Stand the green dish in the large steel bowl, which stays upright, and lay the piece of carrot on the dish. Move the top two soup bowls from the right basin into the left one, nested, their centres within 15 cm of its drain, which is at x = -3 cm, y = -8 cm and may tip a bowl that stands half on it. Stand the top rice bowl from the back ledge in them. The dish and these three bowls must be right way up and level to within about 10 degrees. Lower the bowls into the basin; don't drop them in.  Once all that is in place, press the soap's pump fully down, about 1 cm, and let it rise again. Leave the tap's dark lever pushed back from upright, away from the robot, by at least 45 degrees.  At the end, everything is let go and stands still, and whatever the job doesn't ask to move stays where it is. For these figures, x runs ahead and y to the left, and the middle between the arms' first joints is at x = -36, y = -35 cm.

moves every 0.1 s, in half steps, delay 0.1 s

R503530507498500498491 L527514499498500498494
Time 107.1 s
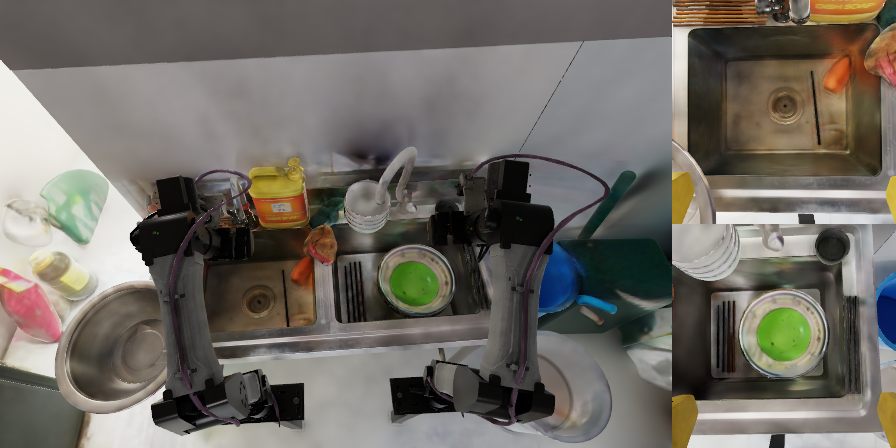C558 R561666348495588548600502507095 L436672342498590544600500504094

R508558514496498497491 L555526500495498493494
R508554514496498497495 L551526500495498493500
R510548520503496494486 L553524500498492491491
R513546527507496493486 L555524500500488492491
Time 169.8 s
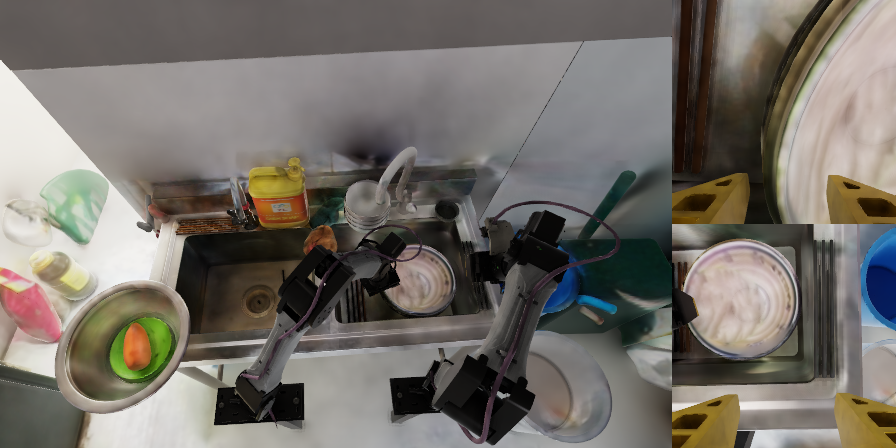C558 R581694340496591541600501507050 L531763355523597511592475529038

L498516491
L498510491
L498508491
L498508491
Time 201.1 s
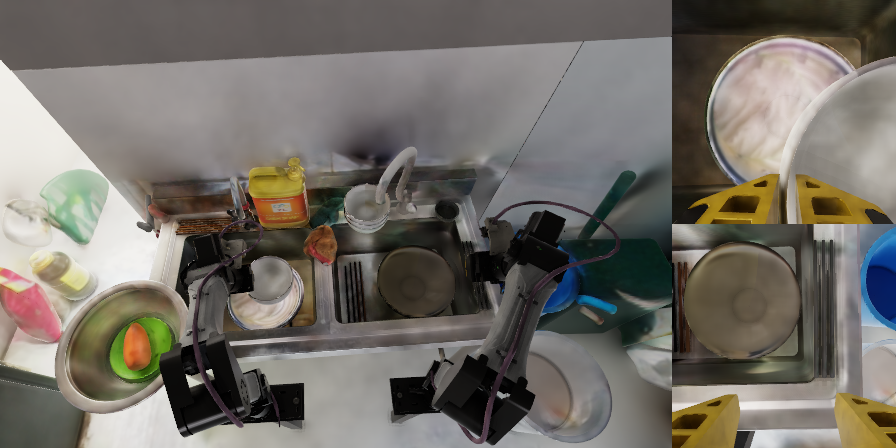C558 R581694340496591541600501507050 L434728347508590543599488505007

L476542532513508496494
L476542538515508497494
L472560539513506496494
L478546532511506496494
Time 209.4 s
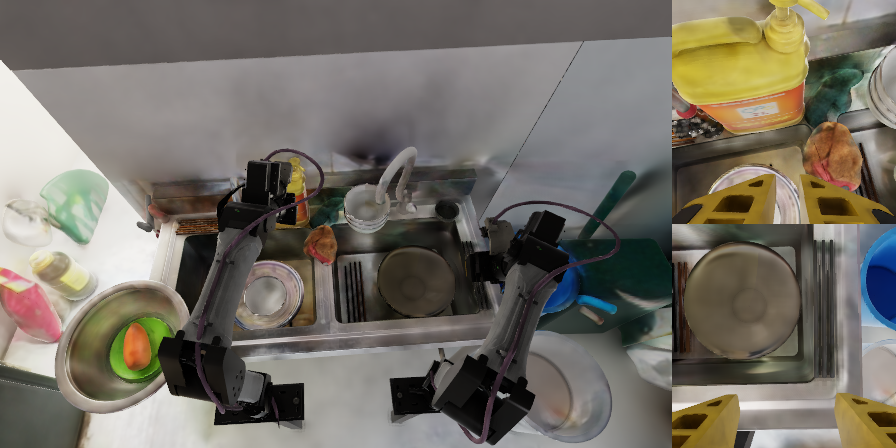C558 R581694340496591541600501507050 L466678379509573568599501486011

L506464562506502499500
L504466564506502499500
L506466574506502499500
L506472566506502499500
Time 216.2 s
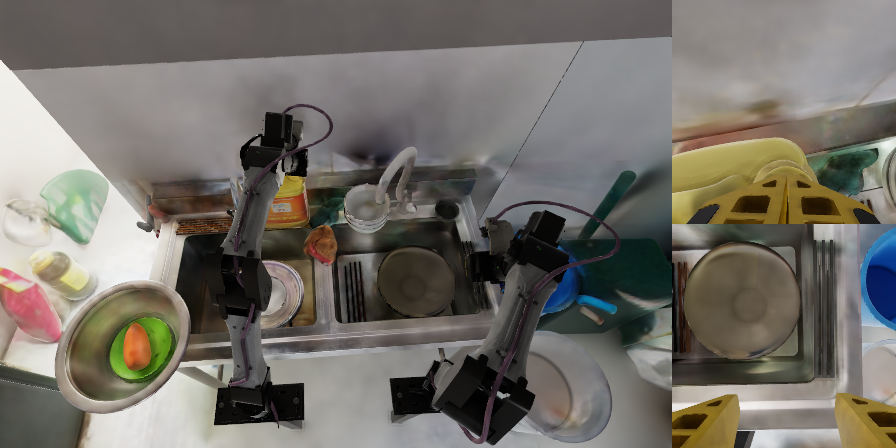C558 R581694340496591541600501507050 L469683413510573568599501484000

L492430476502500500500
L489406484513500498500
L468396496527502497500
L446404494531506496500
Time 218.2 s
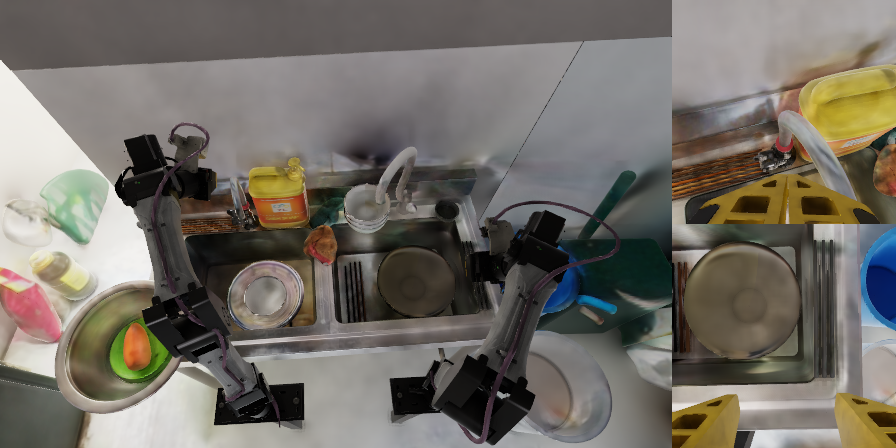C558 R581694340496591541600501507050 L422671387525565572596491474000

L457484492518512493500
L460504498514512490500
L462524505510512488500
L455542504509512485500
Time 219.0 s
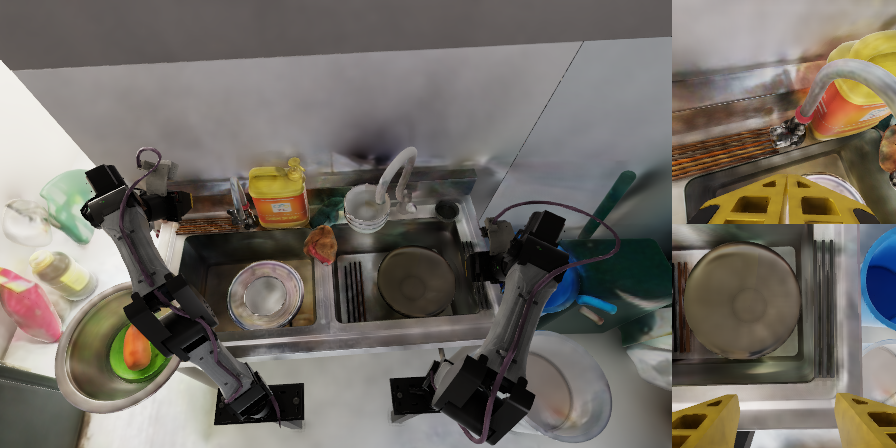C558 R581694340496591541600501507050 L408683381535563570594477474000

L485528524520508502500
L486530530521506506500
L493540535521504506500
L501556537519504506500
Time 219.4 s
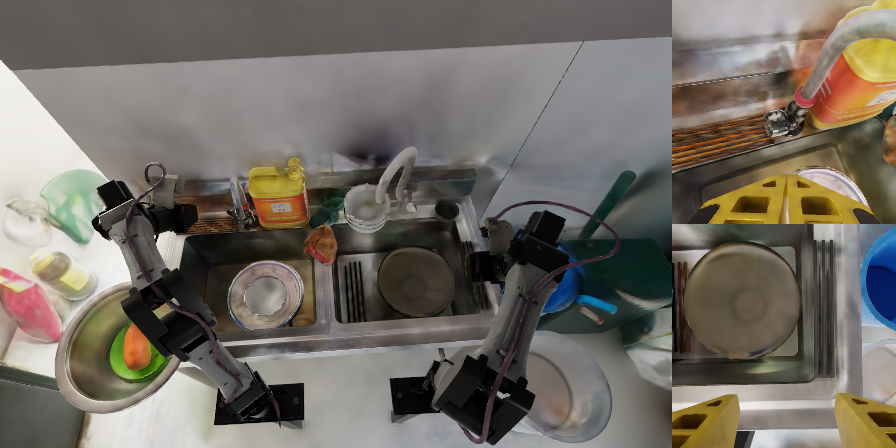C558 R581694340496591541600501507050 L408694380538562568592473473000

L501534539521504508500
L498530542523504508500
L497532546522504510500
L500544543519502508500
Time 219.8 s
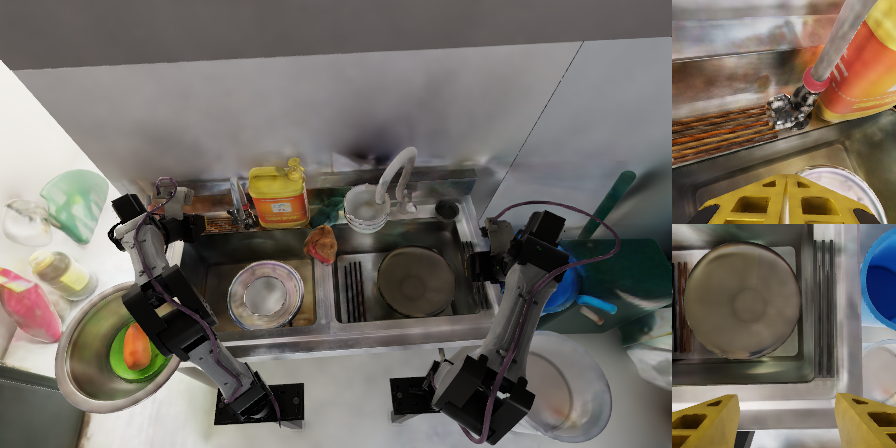C558 R581694340496591541600501507050 L409705381538562569592474472000

L498542540517502505500
L495518538517502505500
L493508537517500507500
L493504535517500507500
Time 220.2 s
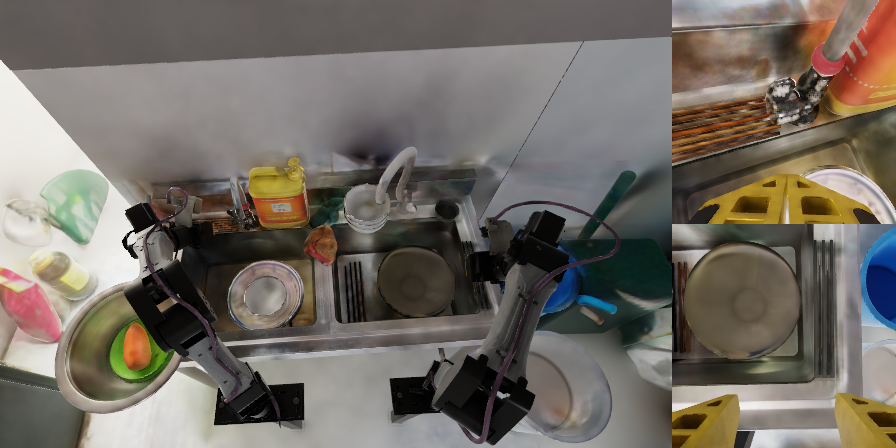C558 R581694340496591541600501507050 L410715382539561569592474471000

L496508534515502505500
L496510532513502505500
L494508529513502505500
L497506528513500505500
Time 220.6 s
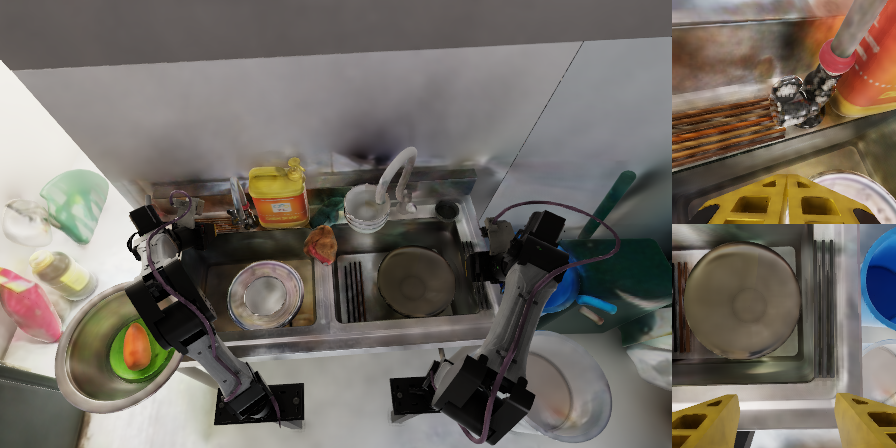C558 R581694340496591541600501507050 L410718383538560570592475471000

L499504528513500505500
L498504530513502505500
L496500530513502505500
L495496528511502504500
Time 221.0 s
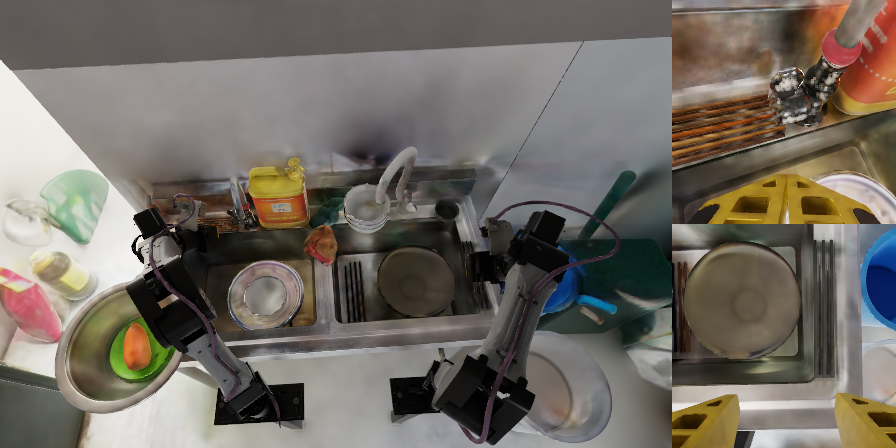C558 R581694340496591541600501507050 L411721384538560570592475470000

L493490525511500504500
L495488526511500504500
L495488526511500504500
L495488524511502504500
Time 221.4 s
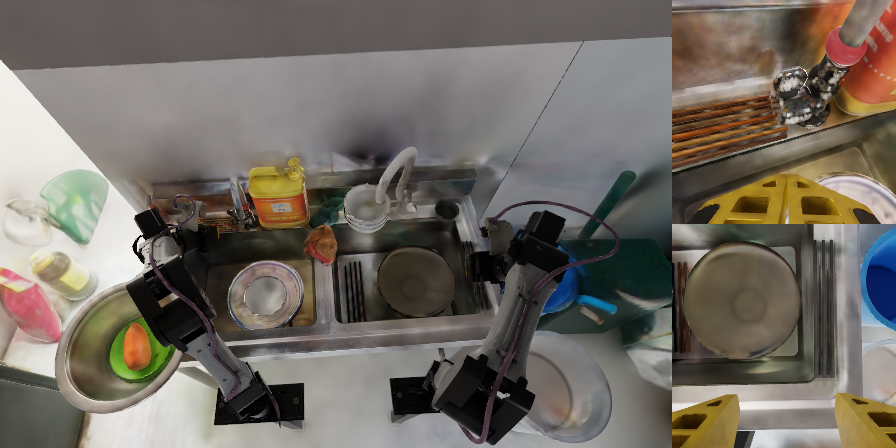C558 R581694340496591541600501507050 L411721384538559571592476471000

L496490520509502504500
L495490515507502503500
L496490511506500501500
L498488508
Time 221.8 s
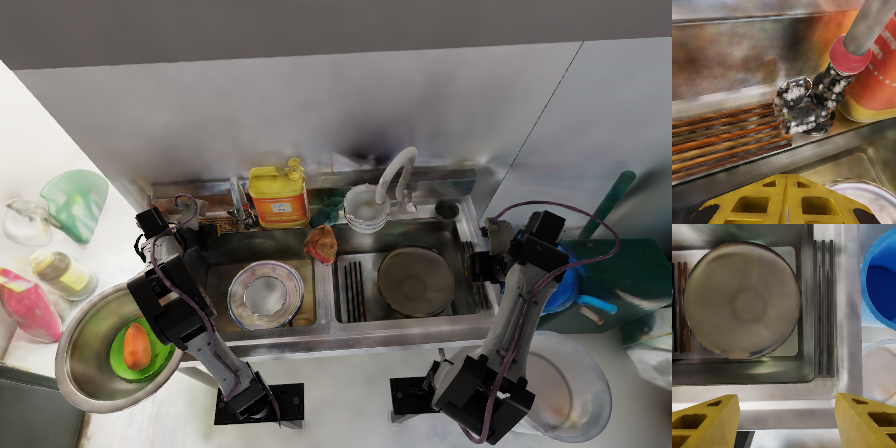C558 R581694340496591541600501507050 L410721386537558572593478470000

L499490506
L499492504
L500492502
L500494502
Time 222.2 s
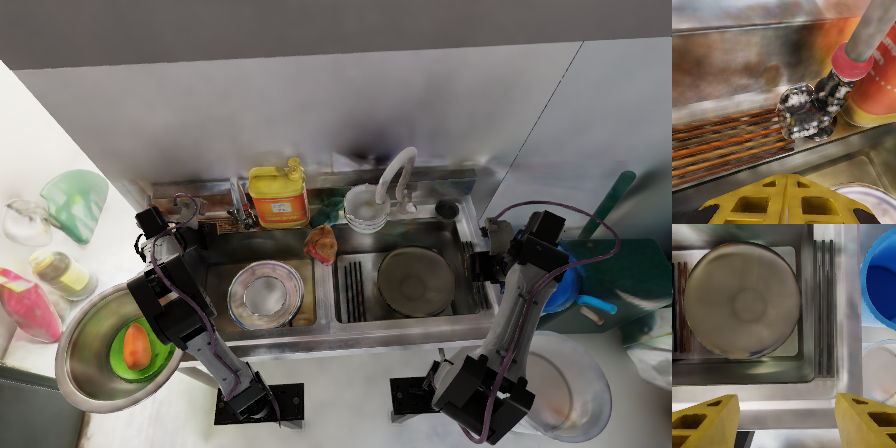C558 R581694340496591541600501507050 L410720387537557573593479470000

hold
hold
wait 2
L515510517
L532518537
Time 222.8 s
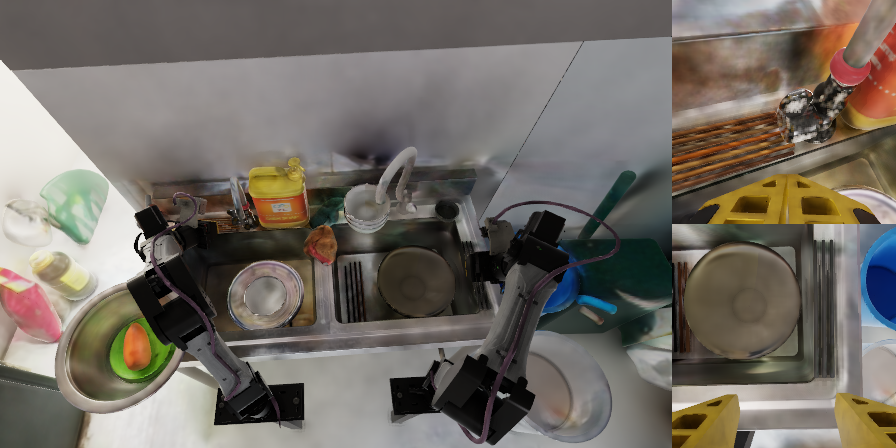C558 R581694340496591541600501507050 L410720387538557573593478469000

L537524554
L529524563
L502514562501494506500
L487506559501492506500
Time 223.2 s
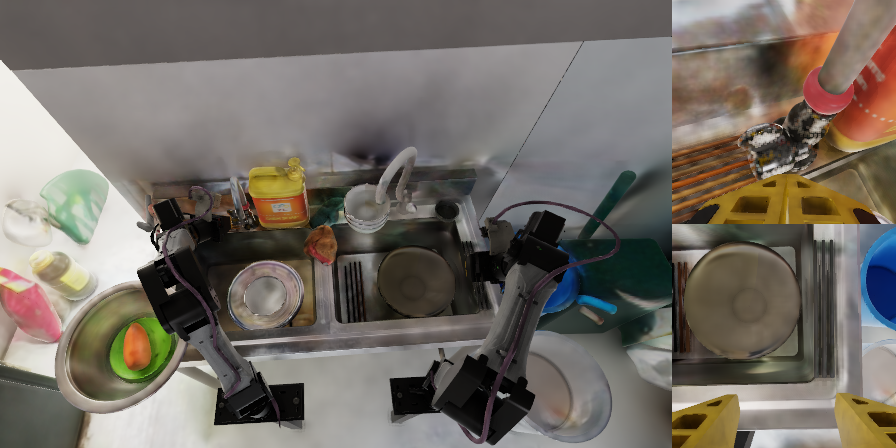C558 R581694340496591541600501507050 L419723395542556571591476465000

L475506554500492508500
L478514553499492506500
L483518533497492506500
L489528526495492505500
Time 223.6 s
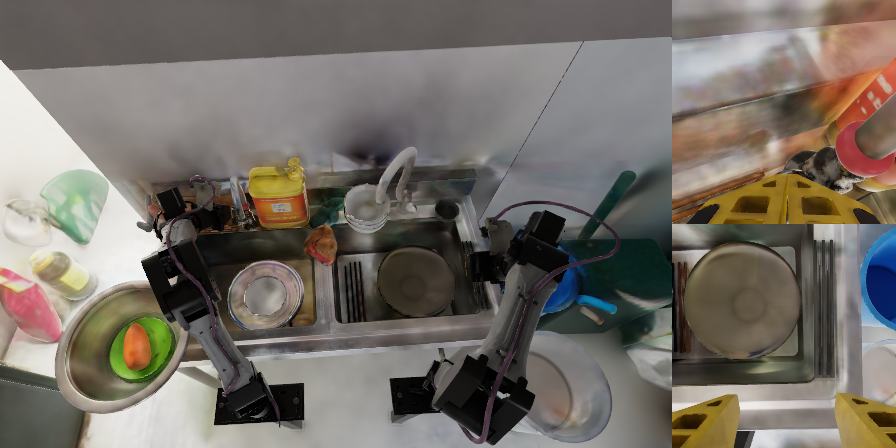C558 R581694340496591541600501507050 L417723404541555573591477466000

L492530523495494505500
L489530526497494506500
L488526520497494506500
L489526514497494506500
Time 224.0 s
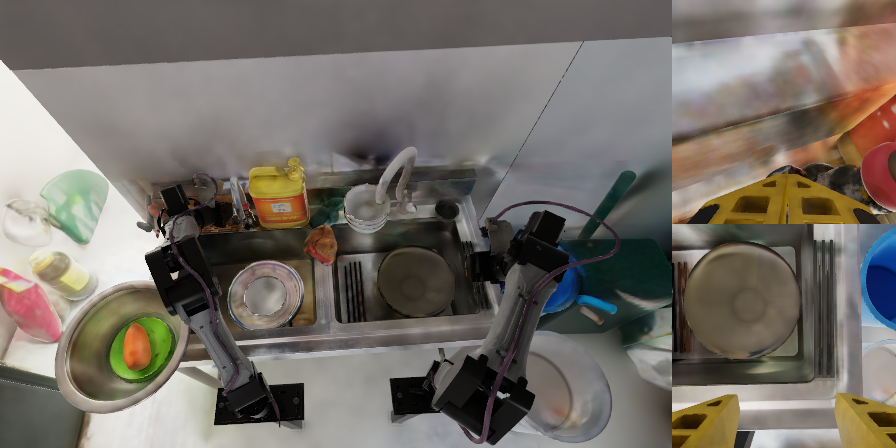C558 R581694340496591541600501507050 L417726407541556572591477467000

L487522514499494506500
L489524516499494506500
L489526516499494506500
L489528514499494506500
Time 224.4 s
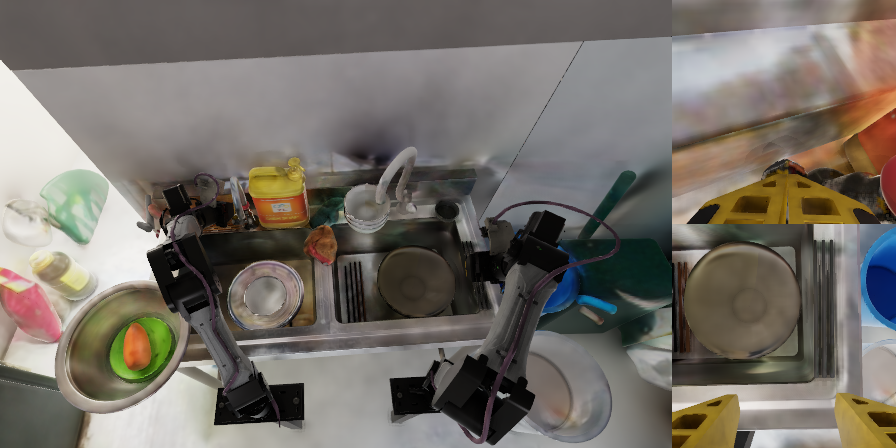C558 R581694340496591541600501507050 L417728409541556572591476467000

L488526512499494506500
L488520508499494506500
L489516506498496508500
L489512504498496508500
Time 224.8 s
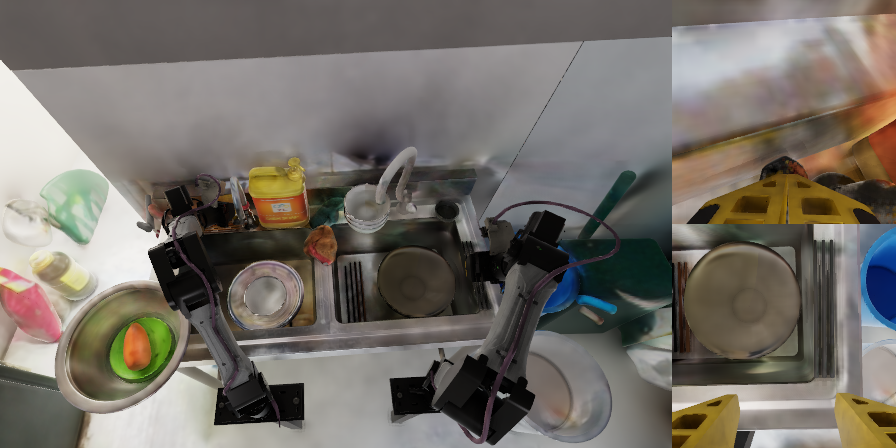C558 R581694340496591541600501507050 L417730410541555573591476467000

L489512504498496508500
L489512504497496506500
L491512502499496506500
L493510503
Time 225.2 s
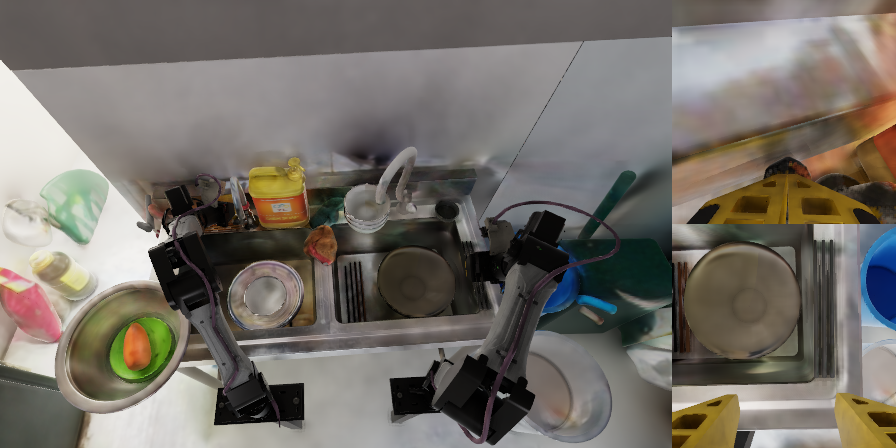C558 R581694340496591541600501507050 L416730410539556573592477468000

L496506499
L500506498
L501506496
L503506496
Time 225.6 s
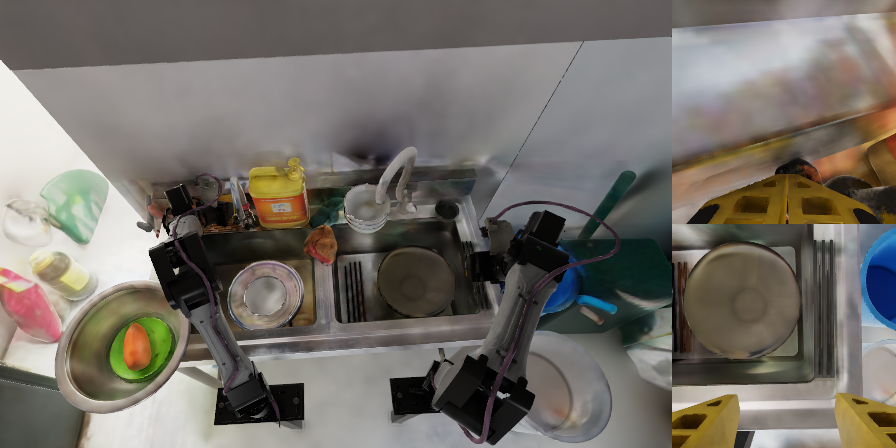C558 R581694340496591541600501507050 L415731411537557574593479469000

L503506496
L505506497
L503506494
L503506494
L496486479
L489466461
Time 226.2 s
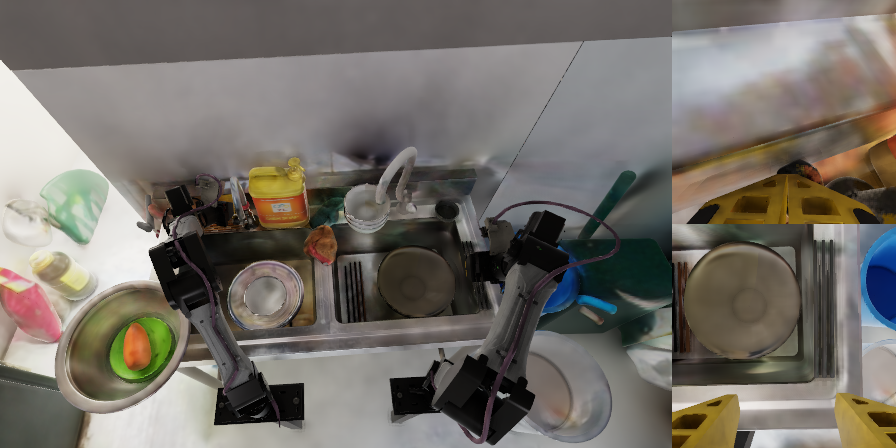C558 R581694340496591541600501507050 L415731411537556574593480469000

L483452438496500497514
L477438420496500497511
L472418423502500498509
L476418422504502499517
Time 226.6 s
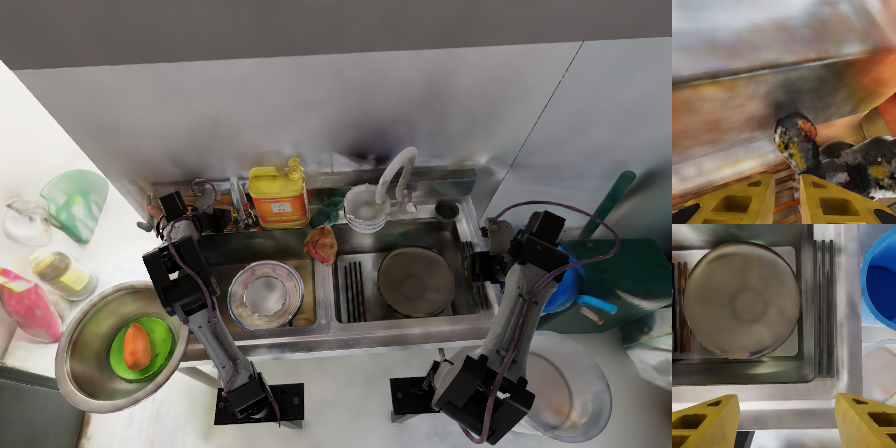C558 R581694340496591541600501507050 L412730403536559572593478471012

L485426428506506499517
L493436431507506497509
L495444442507506497500
L500450457507506497500
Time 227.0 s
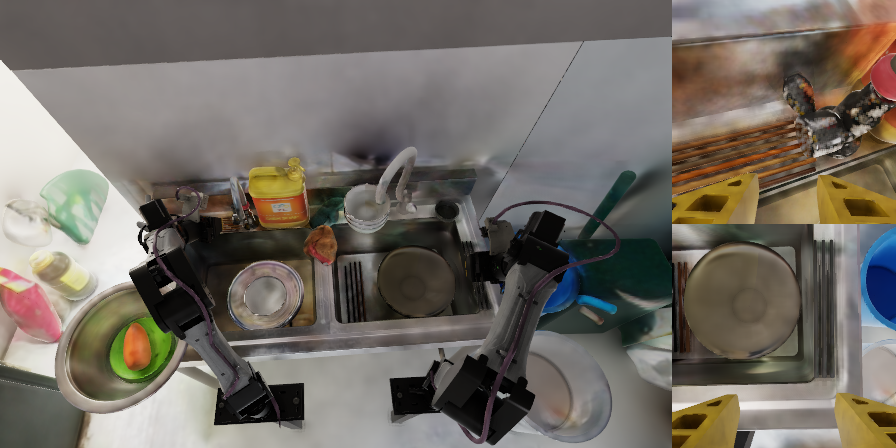C558 R581694340496591541600501507050 L408724392535560572594479472028

L502450466507506497512
L504450470507506497512
L502450470507504497506
L499450471509504498500
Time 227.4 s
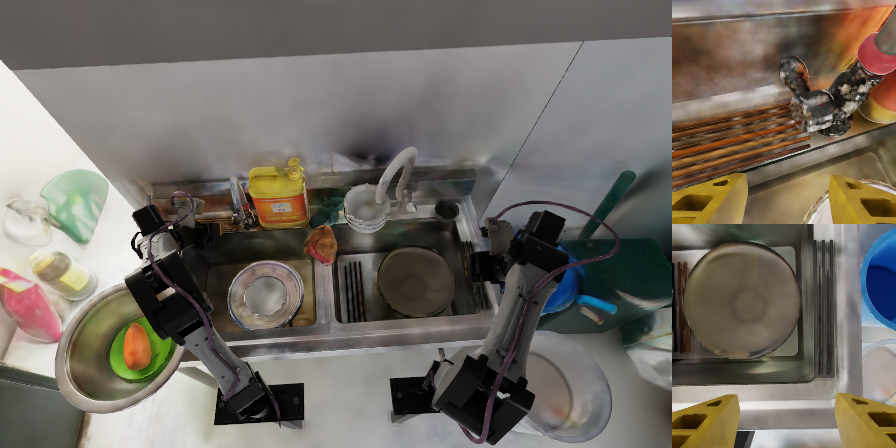C558 R581694340496591541600501507050 L407723387536560571593478471040

L501450474509504498500
L503452476509504498500
L503452476507504497500
L504452478507502497500
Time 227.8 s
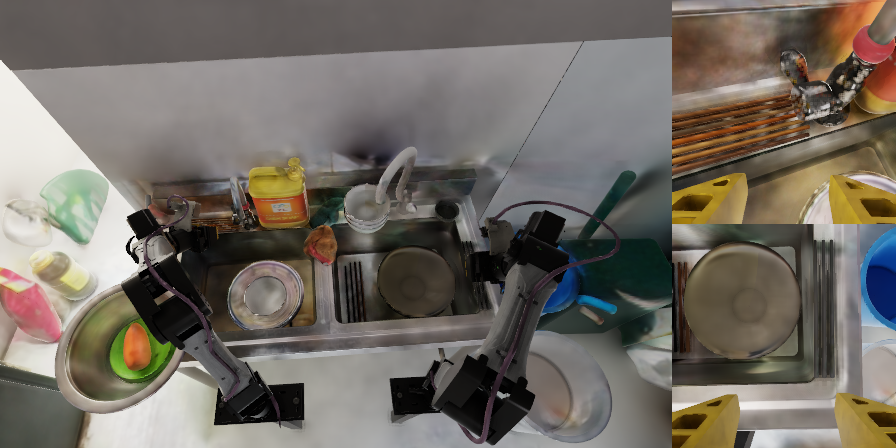C558 R581694340496591541600501507050 L406722384537560571593478470040

L505454483507502497500
L506454489509502498500
L506456491509504498500
L505458493509502498500
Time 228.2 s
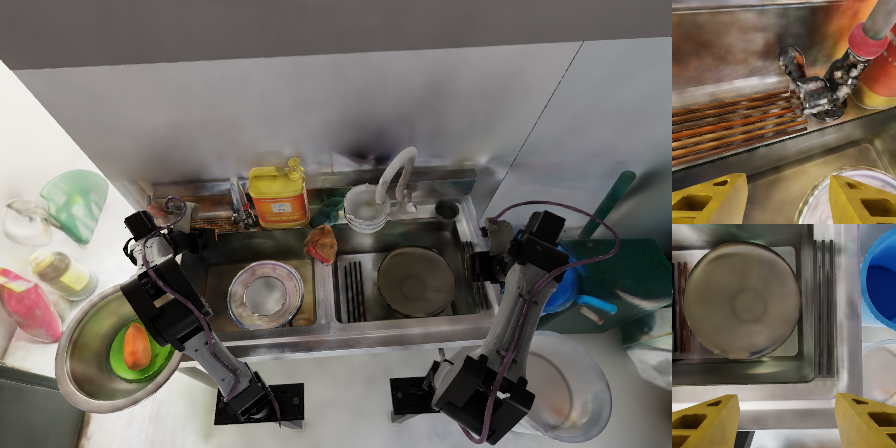C558 R581694340496591541600501507050 L405721383537560571593478470040

L505458493509502498500
L505462495506502499500
L505476497
L502492498
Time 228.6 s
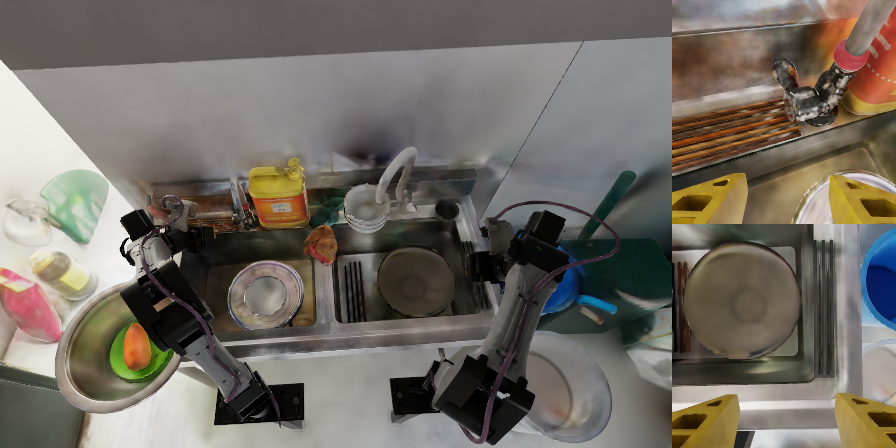C558 R581694340496591541600501507050 L406716382537557573593479469040

hold
L496500501
L495500503
L495500503
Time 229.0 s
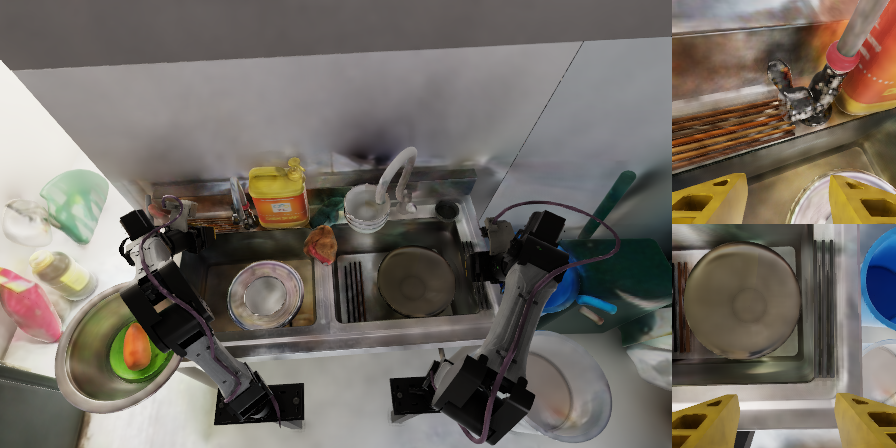C558 R581694340496591541600501507050 L407716381538557572592478469040

L495498505
L497498506
L497500504
L498504502
L500504502
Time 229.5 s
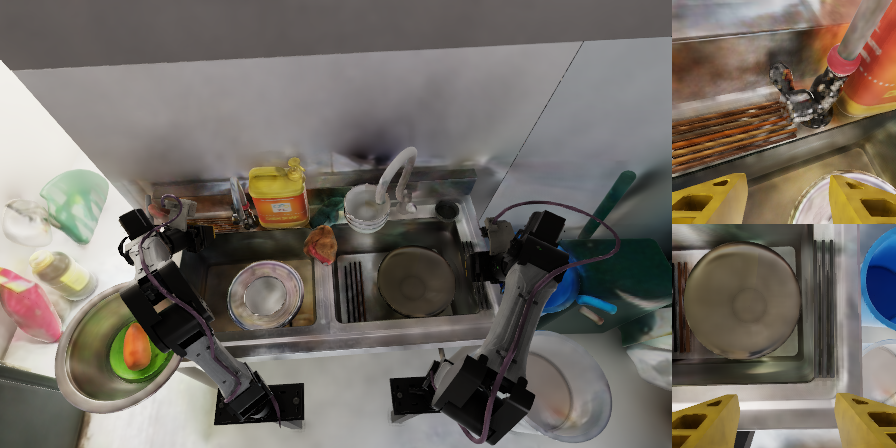C558 R581694340496591541600501507050 L406715382538557573592479468040

L500504502
L500504502
L500504502
L500504502
L500504502
L498504502
L500504502
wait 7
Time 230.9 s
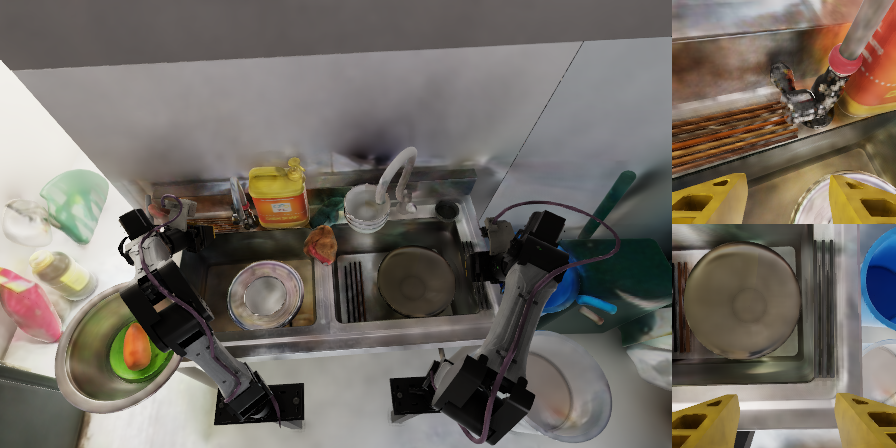C558 R581694340496591541600501507050 L406715382538557573592479468040

hold
hold
hold
hold
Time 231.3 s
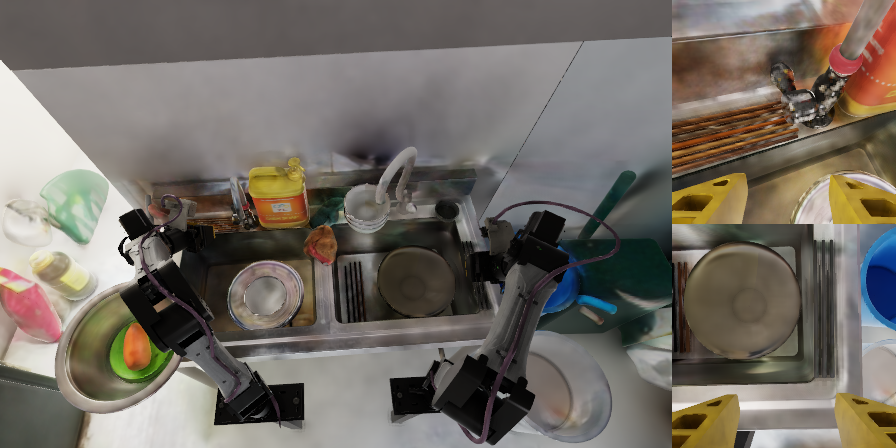C558 R581694340496591541600501507050 L406715382538557573592479468040

done
